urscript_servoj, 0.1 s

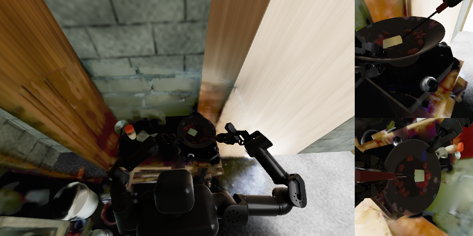R joints -134 -99 115 -123 -59 53 46, 433 -344 266, 46 51 -72, 78 -63 5, 17. L joints -57 29 -57 -108 -31 3 -65, 488 -82 194, 35 -62 -70, -34 62 -71, 6. Camera -65 -17 1179, 62 -4 -78, -10 -99 -3
servoj([-2.3394, -1.7208, 2.0052, -2.1454, -1.0218, 0.9191, 0.7978]) # right
rq_move(209) # right
servoj([-0.9946, 0.5128, -1.0006, -1.8880, -0.5339, 0.0480, -1.1268]) # left
rq_move(239) # left

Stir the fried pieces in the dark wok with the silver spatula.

servoj([-2.3242, -1.7489, 2.0256, -2.1391, -1.0062, 0.8730, 0.8023]) # right
rq_move(255) # right
rq_move(255) # left
